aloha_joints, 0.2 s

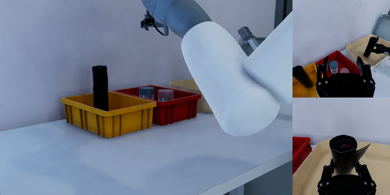R joints 20 19 -17 -86 25 23 -7, 652 -209 114, 95 15 -26, 15 -99 -1, 50. L joints -33 32 16 -102 -37 42 -20, 590 121 286, 76 -61 -23, -63 -78 0, 72. Camera -151 797 290, 75 -63 -20, -64 -77 0
[-0.579, 0.554, 0.281, -1.787, -0.651, 0.735, -0.344, 0.99, 0.355, 0.340, -0.305, -1.506, 0.430, 0.394, -0.122, 0.69]

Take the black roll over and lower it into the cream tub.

[-0.579, 0.554, 0.281, -1.787, -0.651, 0.735, -0.344, 1.00, 0.350, 0.339, -0.314, -1.481, 0.423, 0.372, -0.117, 0.13]
